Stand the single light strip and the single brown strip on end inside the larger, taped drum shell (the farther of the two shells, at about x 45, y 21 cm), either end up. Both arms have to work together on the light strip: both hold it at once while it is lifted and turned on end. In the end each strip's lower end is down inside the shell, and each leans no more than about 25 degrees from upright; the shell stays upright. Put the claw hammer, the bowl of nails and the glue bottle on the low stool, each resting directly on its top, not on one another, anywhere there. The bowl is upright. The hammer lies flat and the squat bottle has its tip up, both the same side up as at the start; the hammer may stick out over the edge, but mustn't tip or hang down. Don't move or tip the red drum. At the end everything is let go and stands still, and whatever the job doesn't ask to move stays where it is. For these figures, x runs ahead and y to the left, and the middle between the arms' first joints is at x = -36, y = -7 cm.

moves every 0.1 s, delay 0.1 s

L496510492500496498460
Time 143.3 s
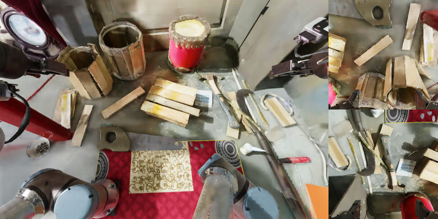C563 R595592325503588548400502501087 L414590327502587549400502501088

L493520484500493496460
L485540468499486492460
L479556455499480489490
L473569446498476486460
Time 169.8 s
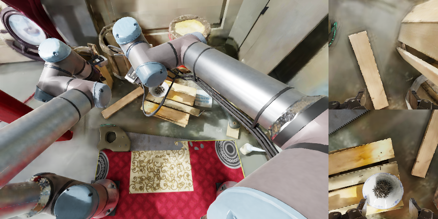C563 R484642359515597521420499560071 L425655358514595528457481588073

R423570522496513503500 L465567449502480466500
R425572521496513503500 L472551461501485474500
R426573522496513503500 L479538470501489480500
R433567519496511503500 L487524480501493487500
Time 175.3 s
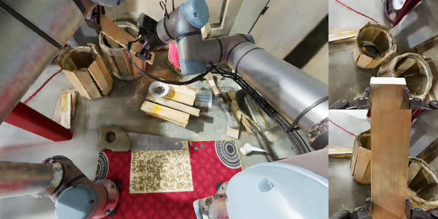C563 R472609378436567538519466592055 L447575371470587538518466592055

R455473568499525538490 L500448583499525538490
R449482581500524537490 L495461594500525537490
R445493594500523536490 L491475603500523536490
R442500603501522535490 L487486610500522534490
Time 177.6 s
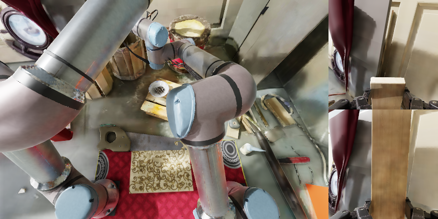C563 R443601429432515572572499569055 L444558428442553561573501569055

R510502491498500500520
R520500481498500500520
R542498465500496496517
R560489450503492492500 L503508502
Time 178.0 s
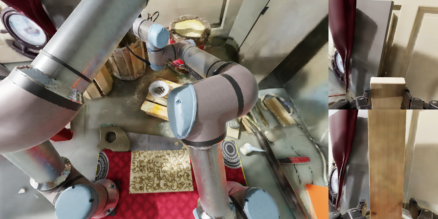C563 R444603427432517571572500569073 L443556427441553562572500569055

R572496451506485483483 L503508502
R578503455508478475483 L503508502
R579510463510472469483 L504520500500500501490
R578515470511469466490 L504530498
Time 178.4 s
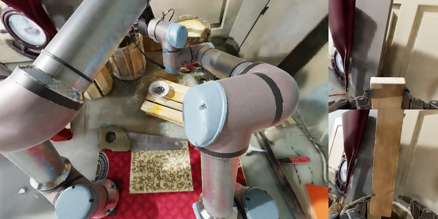C563 R457602418428521566566492575075 L444557428442553561572500569055

R578519473512466465494 L507554494502500502490
R579522475512464465500 L508572490503500503490
R581527476513463466500 L510588487504500503490
R583531475513461467500 L512598484505500504490
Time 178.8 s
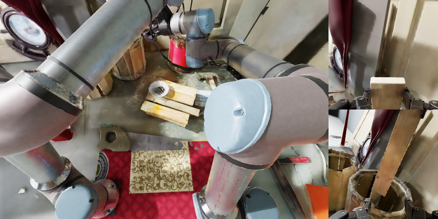C563 R478608410422541547535466588058 L445570427441552562572501569055

R587536474513459468500 L513603482506500504490
R591540473514457468500 L515605480506500505490
R596544472515454468500 L514603480506500505490
R601548470515452468500 L513601481506500505490
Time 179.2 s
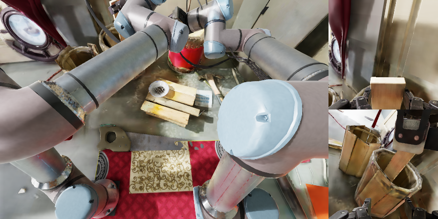C563 R495616406423557529500454589058 L449595424439547564572501569055

R605552469515450467500 L510592486504500504490
R607555468515449467500 L506583491503500502490
R608558467514448467500 L503562494
R608561468513448468500 L501544497
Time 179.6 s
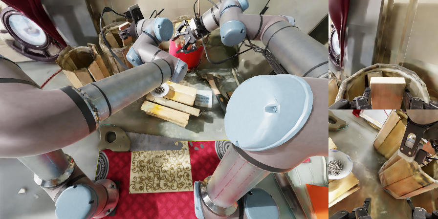C563 R514625401431571515465450579058 L451616420438543565572501569055

R604562470513450469500 L500526498
R600561472512453470500 L500513499
R596563475512455470500 L500505500
R594566476512456470500
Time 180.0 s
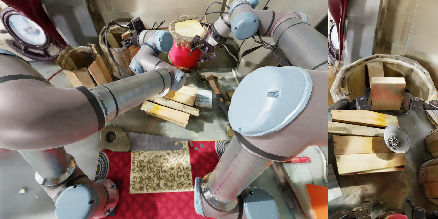C563 R542643393453588497420459545058 L452627420438543565572500569055

R593569477512457470500
R593571478512458470500
R584564480511462473500 L500498500
R575556483510466476500
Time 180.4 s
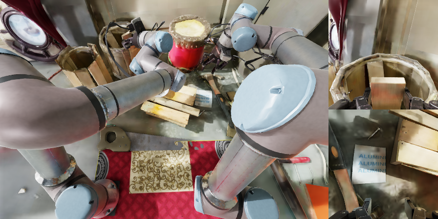C563 R564660388479597494403479509058 L452627420438543566572500569055

R557542487508474481500
R543531490506481486500
R528518494504488491500
R517510496503493495500
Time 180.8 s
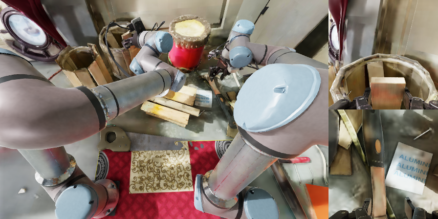C563 R579672384496600498401496484058 L452627420438542566572500569055

R509504498502497497500
R505500499
R502499500
R502498500
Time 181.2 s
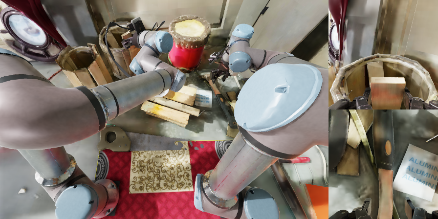C563 R581674383500600499402500480058 L452627420438542566572500569055

R501498500
R501498500
hold
hold
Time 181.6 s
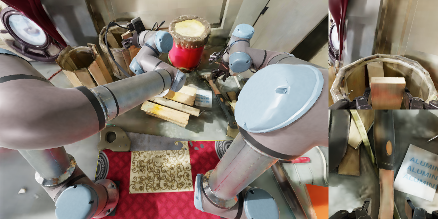C563 R582674383500600500402500480058 L452627420438542566572500569055

hold
hold
hold
R499509500 L500499500500500500521
R499517501 L500499500500500500521
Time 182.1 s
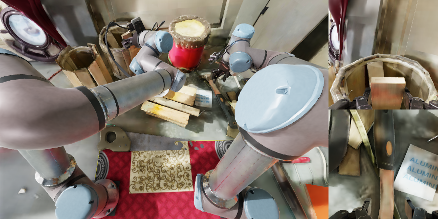C563 R582674383500600500402500480058 L452627420438542566572500569055

R498532501 L500498500500500500521
R497545500 L500498500500500500521
R497548500 L503485497500500500521
R497547500 L505473495500500500507
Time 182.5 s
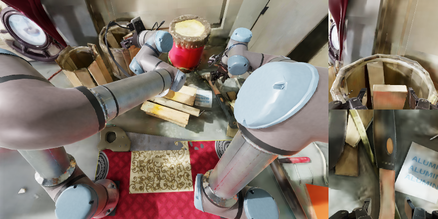C563 R582678383500600500402500481058 L452627420438542566572500569069

R498539499 L500456490500493495513
R498532499 L494443487500486490513
R499523499 L480454487499476483513
R499516499 L467468488499468477513
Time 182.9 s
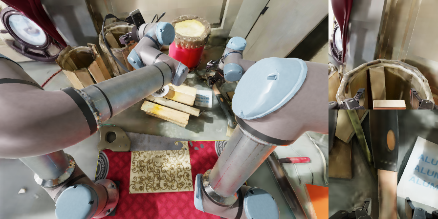C563 R582688383500600500402500481058 L452620418437544564571499571076

R499510500499500500460 L455484489499462473507
R499505500499500500460 L449495489499459470500
R499503500499500500460 L441502488498464467500
R499502500 L435504486499470464500
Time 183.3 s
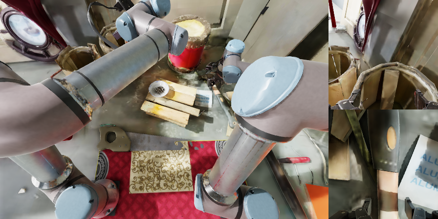C563 R581691383500600500402500481052 L443612416433560543545486588088

R500501500500499500460 L443500486501492471500
R499502500500499500466 L453496485504512478500
R499501500500499500466 L469491487507530488500
R499501500500499500466 L480490488509542496500
